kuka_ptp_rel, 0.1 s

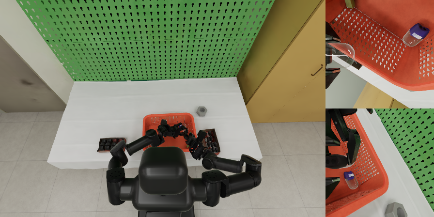R joints -41 -69 92 -131 -92 -30 -42, 431 -176 191, 83 25 -49, -4 -86 -50, 46. L joints -42 20 -67 -91 157 -3 40, 459 -160 174, 24 -80 -56, 56 -35 75, 40. Camera -89 -21 1403, 53 3 -85, 1 -100 -2

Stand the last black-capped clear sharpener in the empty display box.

R: PTP_REL {A1 -0.02, A2 -0.05, A3 -0.01, A4 0.01, A5 -0.06, A6 0.02, A7 0.07}
R: GRIP(46.0)
L: GRIP(0.0)
